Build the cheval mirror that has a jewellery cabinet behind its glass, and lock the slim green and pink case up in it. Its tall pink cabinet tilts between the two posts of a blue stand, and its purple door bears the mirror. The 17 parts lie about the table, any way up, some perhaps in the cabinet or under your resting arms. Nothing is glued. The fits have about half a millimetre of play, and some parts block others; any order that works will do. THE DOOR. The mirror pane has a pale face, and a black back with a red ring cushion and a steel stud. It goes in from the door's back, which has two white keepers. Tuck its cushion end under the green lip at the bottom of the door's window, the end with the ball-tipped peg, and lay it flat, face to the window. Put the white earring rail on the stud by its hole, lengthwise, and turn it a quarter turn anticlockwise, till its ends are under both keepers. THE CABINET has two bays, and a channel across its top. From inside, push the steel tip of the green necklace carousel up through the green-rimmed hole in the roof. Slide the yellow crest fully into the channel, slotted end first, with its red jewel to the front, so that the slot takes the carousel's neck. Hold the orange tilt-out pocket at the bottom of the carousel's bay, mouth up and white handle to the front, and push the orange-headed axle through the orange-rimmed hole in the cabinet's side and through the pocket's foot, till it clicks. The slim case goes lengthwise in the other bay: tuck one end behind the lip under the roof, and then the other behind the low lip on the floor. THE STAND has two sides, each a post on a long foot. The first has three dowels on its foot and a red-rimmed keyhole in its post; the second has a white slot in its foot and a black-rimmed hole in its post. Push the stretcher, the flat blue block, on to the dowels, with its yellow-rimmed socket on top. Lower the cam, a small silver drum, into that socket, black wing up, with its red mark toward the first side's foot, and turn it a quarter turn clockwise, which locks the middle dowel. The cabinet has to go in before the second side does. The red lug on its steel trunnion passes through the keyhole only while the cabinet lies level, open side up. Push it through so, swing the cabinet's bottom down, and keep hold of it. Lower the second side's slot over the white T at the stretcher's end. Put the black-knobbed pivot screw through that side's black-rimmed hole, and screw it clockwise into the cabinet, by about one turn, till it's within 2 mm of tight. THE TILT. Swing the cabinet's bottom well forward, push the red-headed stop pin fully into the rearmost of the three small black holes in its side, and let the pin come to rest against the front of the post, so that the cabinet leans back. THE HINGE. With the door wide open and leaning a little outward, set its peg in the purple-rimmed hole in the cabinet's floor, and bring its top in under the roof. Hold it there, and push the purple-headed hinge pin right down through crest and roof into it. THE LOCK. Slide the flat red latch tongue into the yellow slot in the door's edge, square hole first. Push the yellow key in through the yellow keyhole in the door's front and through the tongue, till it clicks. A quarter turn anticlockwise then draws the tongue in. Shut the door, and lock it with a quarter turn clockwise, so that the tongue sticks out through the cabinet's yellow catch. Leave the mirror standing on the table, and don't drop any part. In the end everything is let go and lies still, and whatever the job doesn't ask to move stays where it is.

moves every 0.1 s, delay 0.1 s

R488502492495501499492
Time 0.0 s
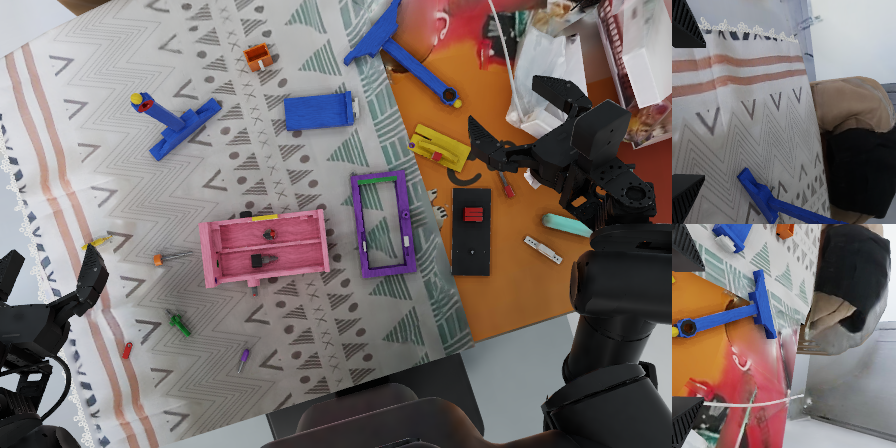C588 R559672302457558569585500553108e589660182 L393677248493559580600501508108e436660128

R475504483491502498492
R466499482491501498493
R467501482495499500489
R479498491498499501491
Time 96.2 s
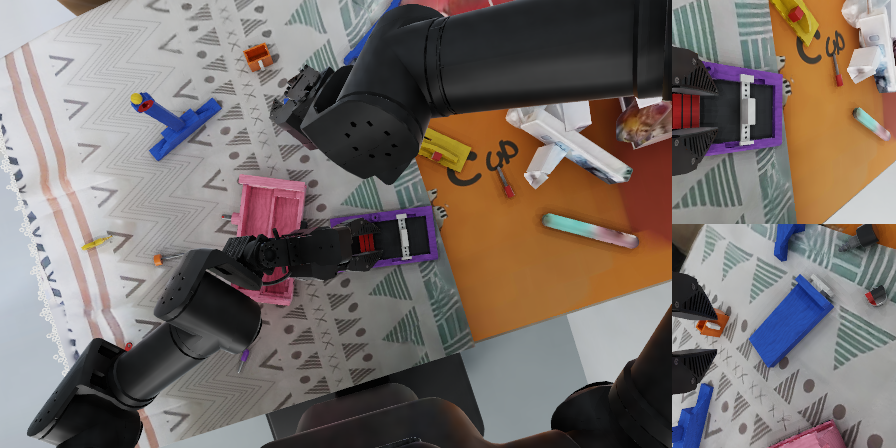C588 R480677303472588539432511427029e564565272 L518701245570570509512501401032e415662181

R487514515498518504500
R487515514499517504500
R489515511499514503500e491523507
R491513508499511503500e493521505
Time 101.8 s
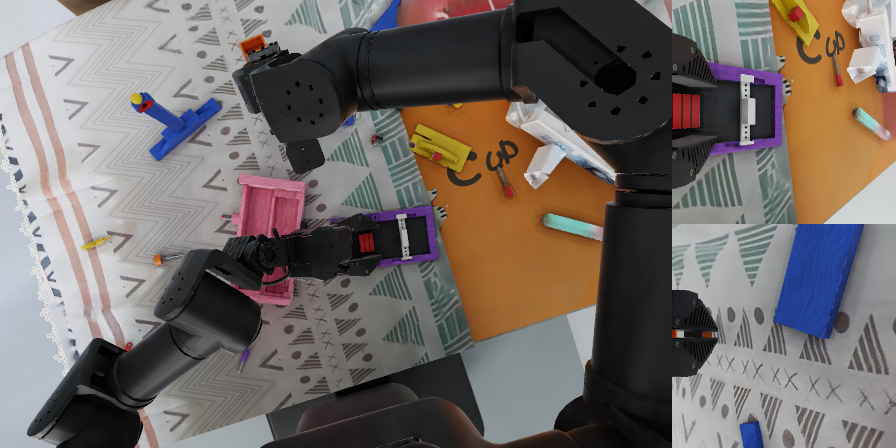C588 R468692320481586548408501462006e554589277 L517700244571570508512500401048e413661181

L468470499500499502500
L461463498500499504500
L456462501501498506500
L454465500500498508500
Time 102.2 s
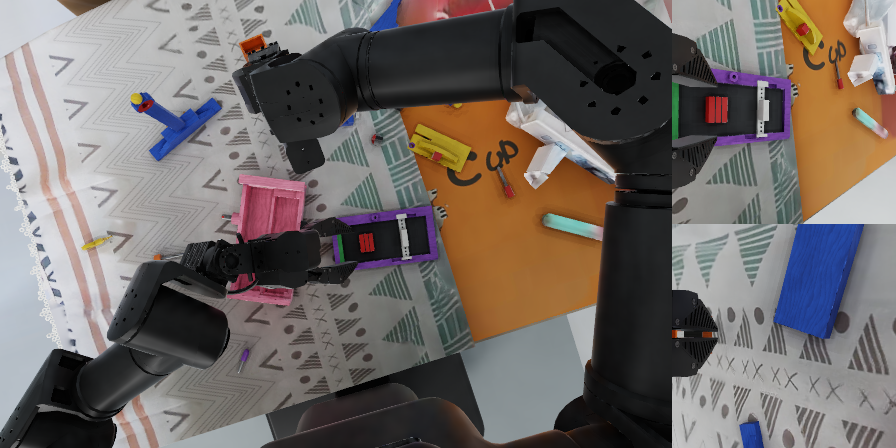C588 R468692320481586548408501462006e554589277 L502687243566574508513499401048e404655180

L458475500500498507494
L463482501501498506494
L464488499500498506495
L477491501500499504500
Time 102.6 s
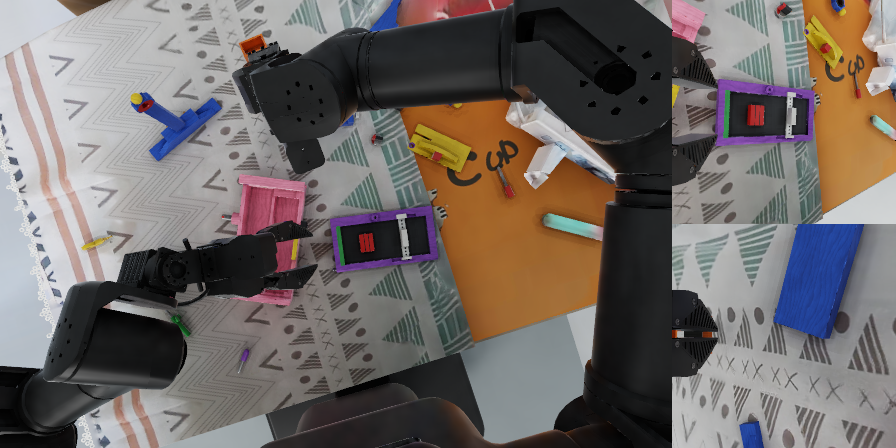C588 R468692320481586548408501462006e554589277 L486679242559580509516500401043e396647180

L477493500500499505492
L469494498499499506493
L463493499499499507495
L476495500500499504500
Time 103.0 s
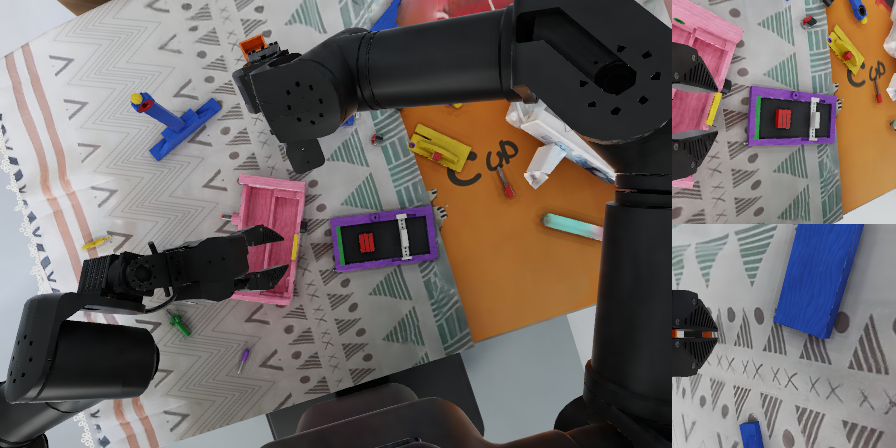C588 R468692320481586548408501462006e554589277 L474677241552585508517499402036e390641178

L476496499500499505500
L469498496499499506500
L463497498499499507500
L476499499499499505500
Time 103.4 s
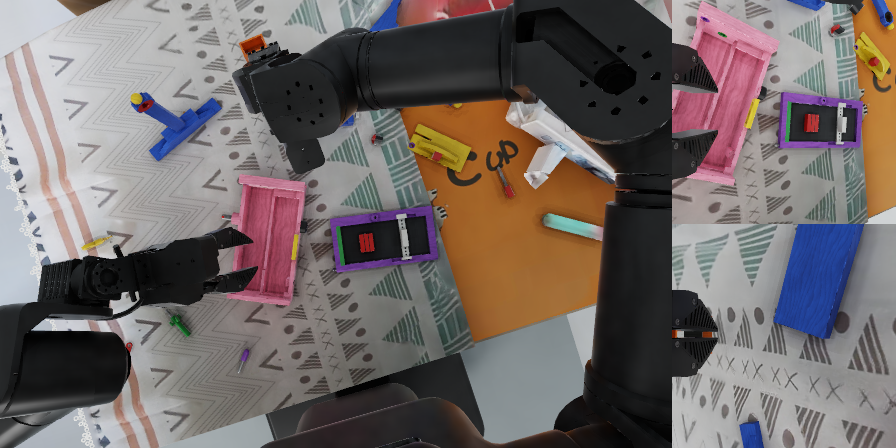C588 R468692320481586548408501462006e554589277 L462676240545589508518500402036e385634174

L476501499500499505500
L469503497499500506500
L462504496498499507500
L475503498499499505500
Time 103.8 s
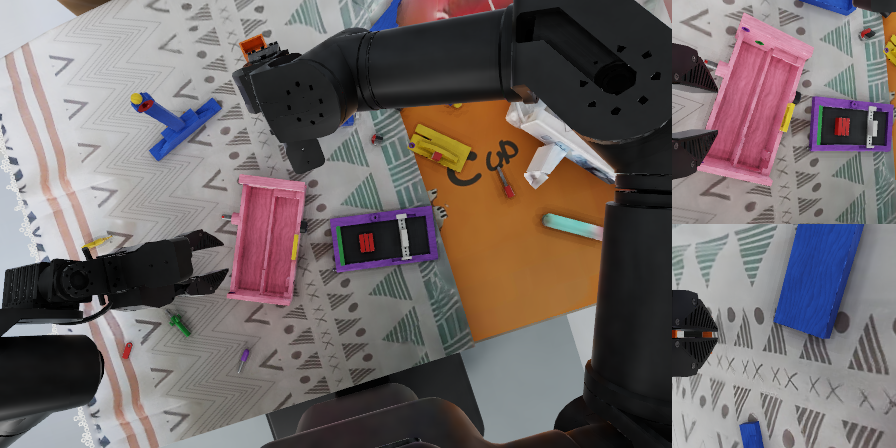C588 R468692320481586548408501462006e554589277 L450677239537592507519500402036e381627169

L476504497499499505500
L470507496498500506500
L463508496498499507500
L476506497499499505500
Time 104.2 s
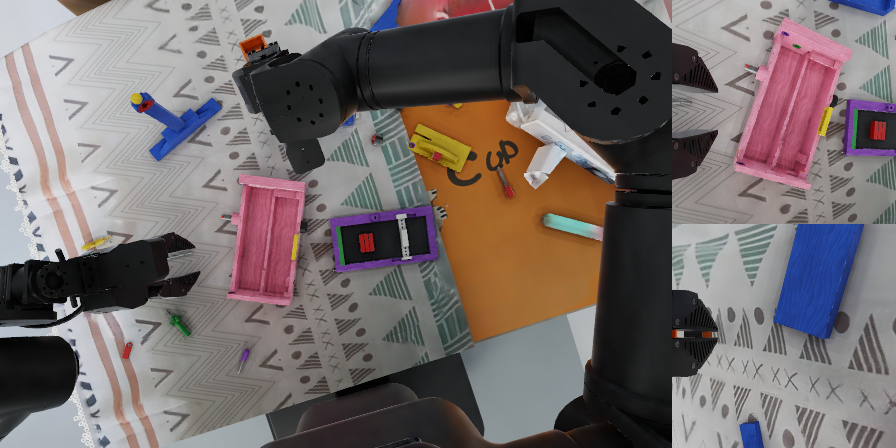C588 R468692320481586548408501462006e554589277 L439679238530595506519500402036e378621164

L476507498499499505500
L470511497499500507500
L466513496498499507500
L478509496498500504500
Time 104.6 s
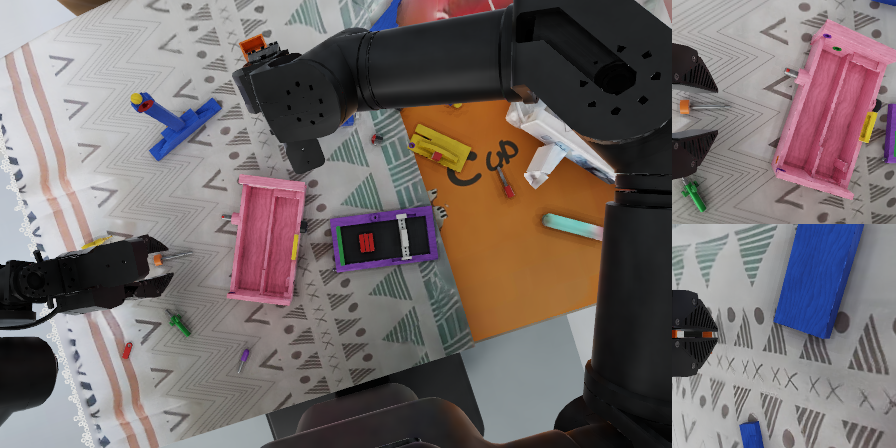C588 R468692320481586548408501462006e554589277 L428683237521598504520500402036e377615161

L483510498499500504500
L484511498499500504500
L486512496499500503500
L488510498499499503500
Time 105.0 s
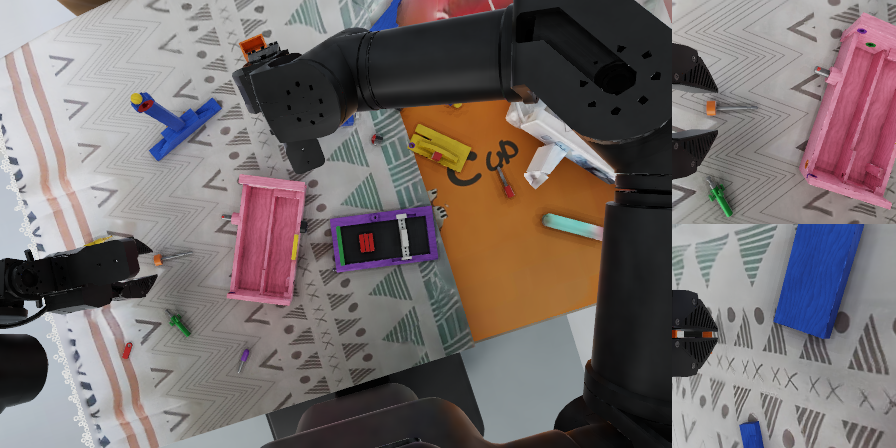C588 R468692320481586548408501462006e554589277 L421687236516599504520500402036e377613160

L490508498
L493506498499500501500
L493505498
L494505498
